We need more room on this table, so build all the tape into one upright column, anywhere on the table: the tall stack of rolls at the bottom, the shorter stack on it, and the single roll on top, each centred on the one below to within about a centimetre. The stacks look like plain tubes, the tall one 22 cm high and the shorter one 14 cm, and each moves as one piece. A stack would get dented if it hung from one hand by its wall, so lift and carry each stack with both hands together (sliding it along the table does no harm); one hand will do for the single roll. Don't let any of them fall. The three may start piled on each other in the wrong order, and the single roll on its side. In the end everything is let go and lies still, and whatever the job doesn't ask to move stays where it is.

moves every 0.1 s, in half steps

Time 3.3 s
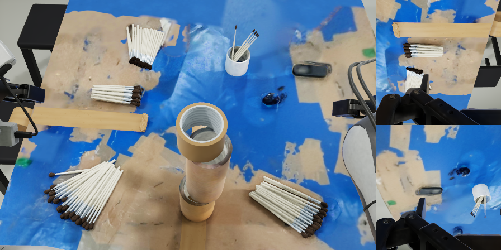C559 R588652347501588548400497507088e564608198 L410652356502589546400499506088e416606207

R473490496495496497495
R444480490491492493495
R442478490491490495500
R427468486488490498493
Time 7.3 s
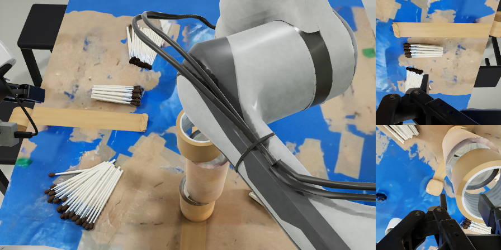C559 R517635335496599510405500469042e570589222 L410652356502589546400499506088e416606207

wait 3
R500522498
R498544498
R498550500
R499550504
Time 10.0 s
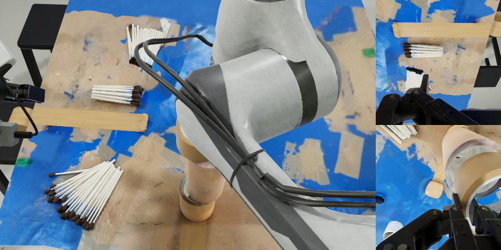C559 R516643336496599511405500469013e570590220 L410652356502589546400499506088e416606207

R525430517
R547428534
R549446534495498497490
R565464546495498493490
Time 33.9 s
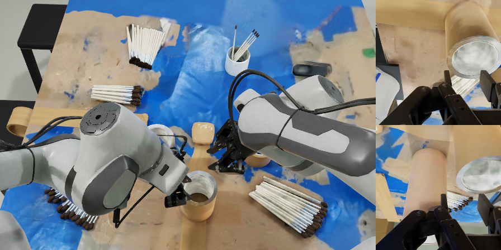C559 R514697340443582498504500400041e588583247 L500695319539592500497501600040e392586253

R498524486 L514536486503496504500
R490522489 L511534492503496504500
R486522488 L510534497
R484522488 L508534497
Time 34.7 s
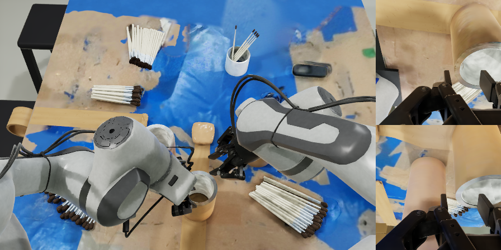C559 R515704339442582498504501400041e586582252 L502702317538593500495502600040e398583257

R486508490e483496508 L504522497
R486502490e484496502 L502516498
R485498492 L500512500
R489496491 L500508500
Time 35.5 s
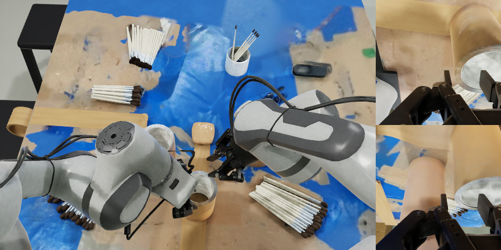C559 R514705339442581498505501400041e584581253 L503705317538593501495501600040e400582258

R495496495
R495496497
R498496500
hold
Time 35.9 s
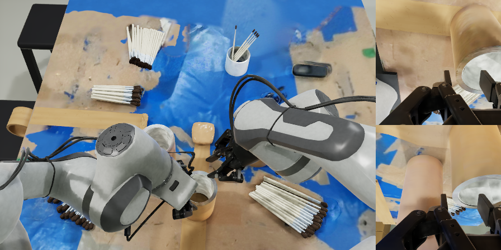C559 R513704338441581497506500400041e584581252 L503705317538593502495500600040e400582259

hold
hold
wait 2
R483524496 L510520501
R469544494 L520542501
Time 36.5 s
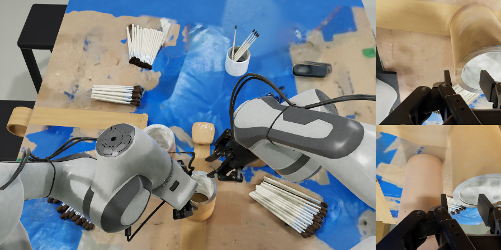C559 R512705338440580497506500400041e583581254 L503705317538592502494500600040e402582260

R453564494 L528560500
R445578499 L531574502
R450576505503500492500 L529570506
R459570508503500492500 L530562510
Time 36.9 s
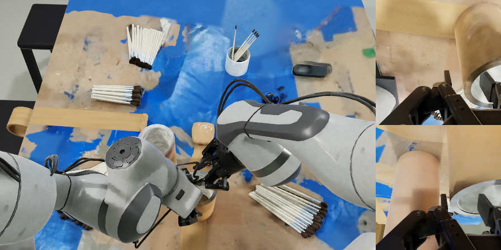C559 R504713336439579495506499400041e576580263 L506714316539592502494500600040e411580268

R482548513503500492500 L522538513
R502528514503502492500 L514520512
R510510513505502493500 L510502513
R510496511505504495500 L507488509
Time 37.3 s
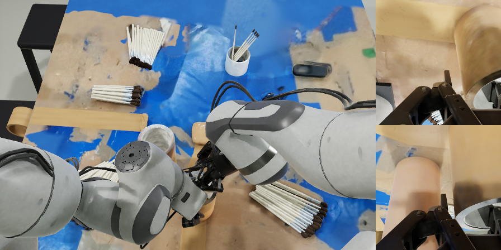C559 R502718337440580495507498400041e570580268 L507719316537593502494500600040e418580272

R509494507506502497460 L507486507500500498460
R507494505504502497460 L505488507500500500460
R508494503504502497463 L505490505500500500464
R508496501504502497472 L503490506500500500473
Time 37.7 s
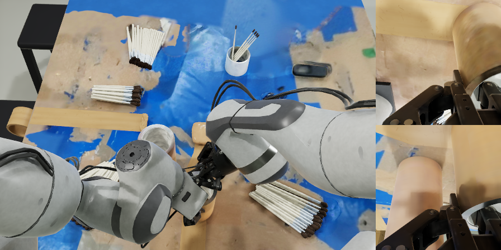C559 R502718337440580495506499400017e570580268 L508718317537593503495499600016e418580272

R508496501504502497482 L503490504498500500483
R508496501503502495484 L502490502498500500485
R508498501503502495485 L502490502498500498485
R508498499503502495485 L504492499498498498485
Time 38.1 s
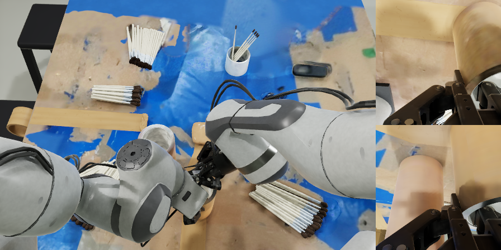C559 R502717338440580496506500400016e571580268 L508718317536593503495499600015e418580272

R510500497 L504492499
R510500497 L504492497
R508500497 L504492499
R506502497 L502492500
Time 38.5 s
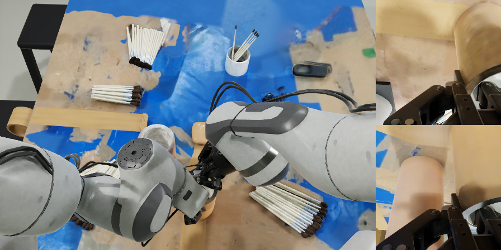C559 R503717337441581497506501400016e572580266 L508718317537593502495500600015e417580271

R504466497 L500456500
R504430499 L500422502
R502386500 L498378502
R502356498 L500346502
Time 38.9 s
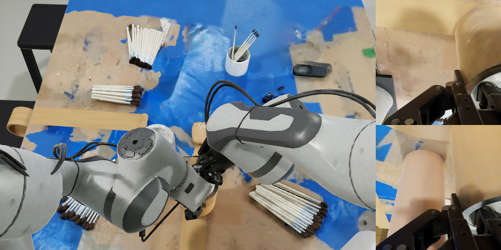C559 R503708338443582497506501400016e579580260 L508709318535594501494501600015e410580265

R501338494 L499328496
R501332490 L499322494e393542383
R501334490 L499324494e413544399
R501336494 L500326498
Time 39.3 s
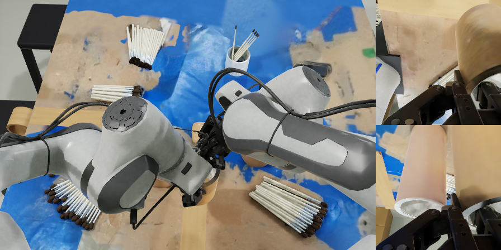C559 R502683338441581499505502400016e590584243 L507685318536593502495500600015e395585250

R498340500 L497330505
R495346507 L493334511
R484364518494498497490 L483354525
R474382530494498497490 L474372534
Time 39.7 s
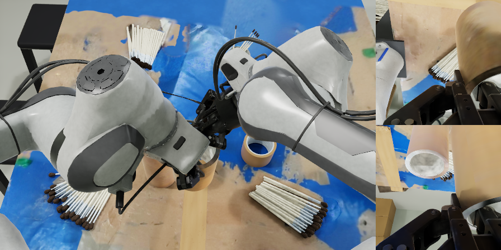C559 R500660339439579500505504400016e593587235 L505661319537593503495499600015e388590241

R460420546493498495490 L458408550
R447452558491498493490 L446440562
R449480555491496491490 L450468559
R440500561489496491490 L441488567
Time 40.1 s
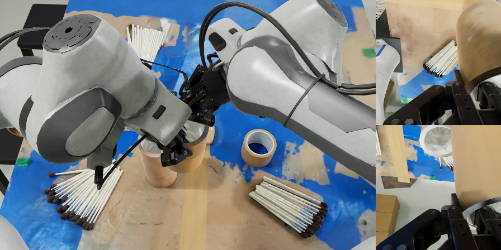C559 R493649346439580502503505400016e589584240 L498651325538593504494498600015e386592240

R434510566489494493490 L435496570
R427514571489496495490 L427500575
R439514559492496497490 L440502563
R441518557492496497490 L442506561
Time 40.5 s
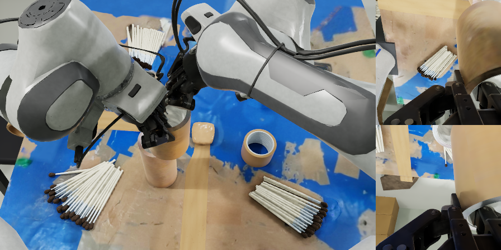C559 R484649354441581500504503400016e582581250 L489651333539592503494500600015e386592240

R449520552494496497490 L447508556
R452520549494498499490 L451508555
R458520544494498499490 L456508550
R470528534494498499490 L469516541
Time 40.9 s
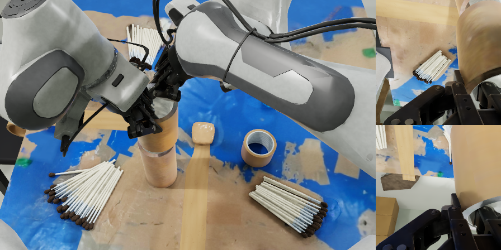C559 R478650359441581500504503400016e576580256 L483652338539592503493500600015e386592240

R481534527494498499490 L480522531
R489538520494498499490 L487526526
R492540517494496499490 L491528521
R494540515 L493528521
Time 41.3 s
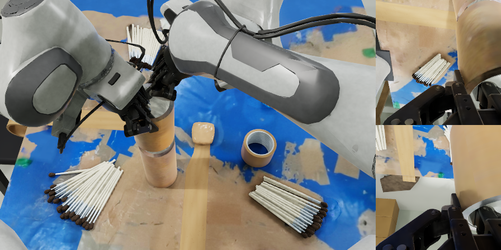C559 R476653360441581499504501400016e574580259 L481654340538592502494501600015e386592240

R494540517 L495530521
R496540517 L495530521
R496534517 L497526521
R498530514 L497520519
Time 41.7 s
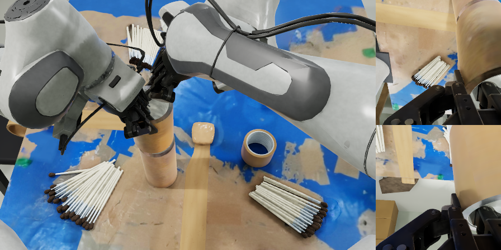C559 R476655361442581498504501400015e573579260 L481656340538593502493501600015e386591241

R500524512 L498516518
R500522512 L498512518
R500522512 L498512518
R500522512 L498512518
R500522512 L498512516
R500522512 L498512516
R500522512 L498512516
R502534516 L503524520
R504542518 L505532522
R506546517 L505536522
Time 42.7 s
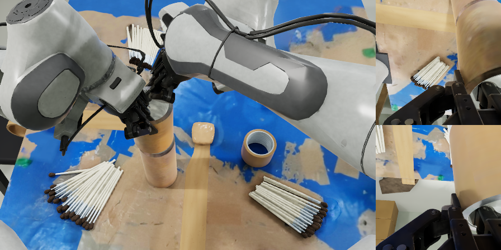C559 R476657361442581498504501400015e573579261 L481658341538593502493500600015e387591241

R506548515 L505538522
R506546513 L505536520
R506544511 L504534518
R504544512 L504532516
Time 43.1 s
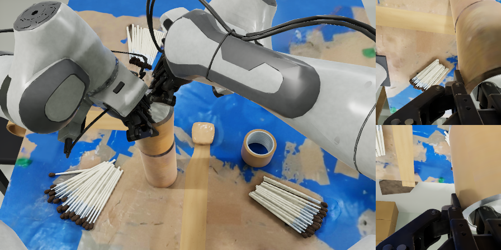C559 R476660362442581498504501400015e572579262 L481661341537593502493500600015e387591242

R503542510 L504532516
R503540510 L504530514
R503536510 L502524514
R503530510 L502520514
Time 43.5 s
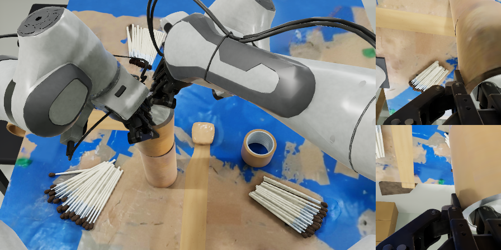C559 R476662362442581498504501400015e571579263 L481664341537593503493500600015e388590242

R503526510 L502516514
R503524510 L504514514
R503524510 L504514514
R503524510 L504514514
R503524510 L504514514
R503524510 L504514514
R501512506498498500525 L501506506500502500525
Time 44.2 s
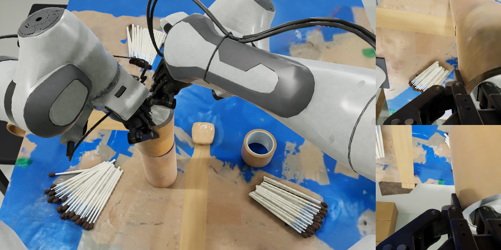C559 R476663362442581498504501400015e571579263 L481664341537593503493500600016e388590242

R500500500498500500525 L500500500500500500525
R500500500498500500525 L500500500500500500525
R495500493498498500516 L503502495500502500516
R513474490498496500507 L493478495500504502507
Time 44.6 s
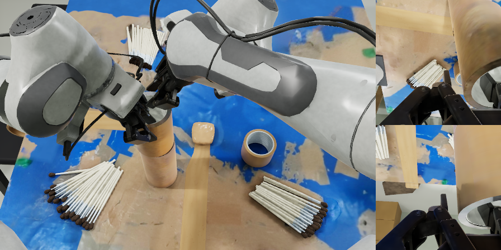C559 R477662364442581500502502400041e572579262 L480662342538592504491500600041e387592240

R535450489 L481454495498506502500
R549432487496498499500 L471442496498506502500
R556422482494498497500 L469436498
R560436480493502493500 L452454503
